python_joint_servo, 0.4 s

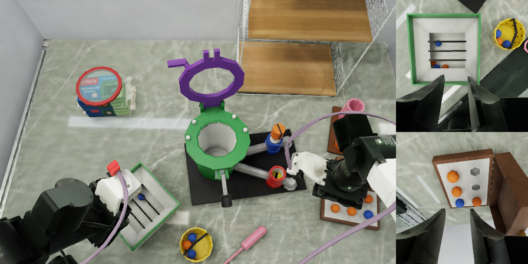R joints 6 80 59 -68 0 -67, 217 -311 109, 2 0 -100, 96 -28 2, 34. L joints -44 41 53 -60 1 1, 134 180 197, 48 -46 -75, -69 -72 0, 31. Camera 6 -4 869, 43 5 -90, 5 -100 -3
right.servo_j([0.110, 1.401, 1.037, -1.194, -0.003, -1.173])
right.gripper.move(0.034)
left.servo_j([-0.763, 0.710, 0.919, -1.053, 0.018, 0.020])
left.gripper.move(0.031)

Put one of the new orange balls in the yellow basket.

right.servo_j([0.135, 1.383, 0.913, -1.105, -0.001, -1.275])
left.servo_j([-0.768, 0.714, 0.912, -0.983, 0.012, 0.009])
left.gripper.move(0.030)
